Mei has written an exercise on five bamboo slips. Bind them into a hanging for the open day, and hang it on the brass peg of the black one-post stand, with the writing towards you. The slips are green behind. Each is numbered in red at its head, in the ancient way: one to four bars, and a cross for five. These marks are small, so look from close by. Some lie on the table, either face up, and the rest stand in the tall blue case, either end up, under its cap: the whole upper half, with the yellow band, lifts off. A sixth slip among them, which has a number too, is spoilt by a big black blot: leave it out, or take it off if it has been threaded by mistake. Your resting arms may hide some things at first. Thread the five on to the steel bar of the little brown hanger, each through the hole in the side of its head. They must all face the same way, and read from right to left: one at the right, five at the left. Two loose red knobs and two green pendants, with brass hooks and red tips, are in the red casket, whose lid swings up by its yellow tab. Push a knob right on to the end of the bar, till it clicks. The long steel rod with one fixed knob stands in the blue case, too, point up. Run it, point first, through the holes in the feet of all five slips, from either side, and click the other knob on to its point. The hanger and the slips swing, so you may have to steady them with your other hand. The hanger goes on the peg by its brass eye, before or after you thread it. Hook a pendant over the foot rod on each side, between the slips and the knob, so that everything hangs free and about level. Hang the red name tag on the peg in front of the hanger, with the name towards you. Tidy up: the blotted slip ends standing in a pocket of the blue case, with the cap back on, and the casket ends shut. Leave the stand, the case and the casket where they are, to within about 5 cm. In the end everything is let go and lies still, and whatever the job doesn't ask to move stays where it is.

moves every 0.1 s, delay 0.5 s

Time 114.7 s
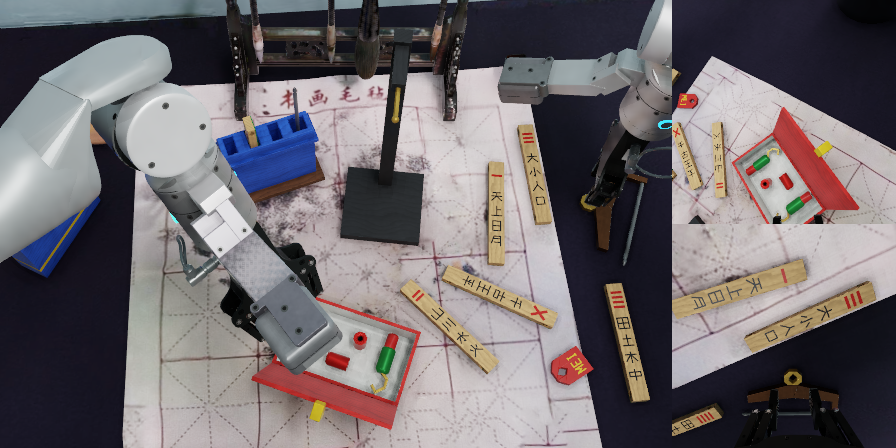C566 R574694348499600500533500594028e602599279 L492675301534590473421511440031e416591264

L503504500512515504500
L504505499511515504500
L505505498511515504500
L506506497511515503500
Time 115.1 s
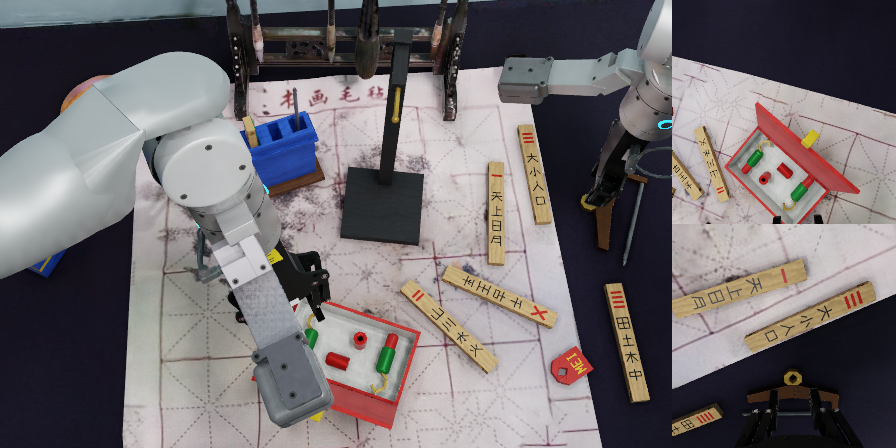C566 R574694348499600500533500594028e602599279 L493678302523596483409515460031e419586266

L507508496511514503500
L507509496512514504500
L509512493512515504500
L510513491510514503500
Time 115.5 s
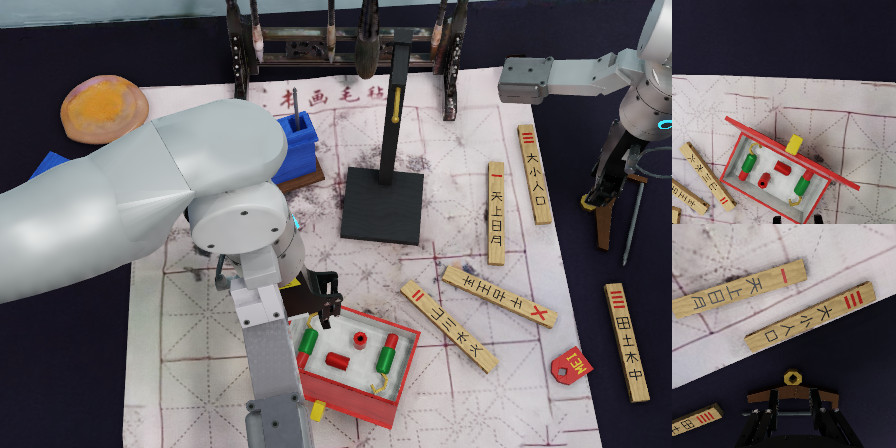C566 R574694348499600500533500594028e602599279 L494680302514599496402513484031e422581267

L507510492505508502500
L506508493503505501500
L506508496504505501500
L505508494503505501500
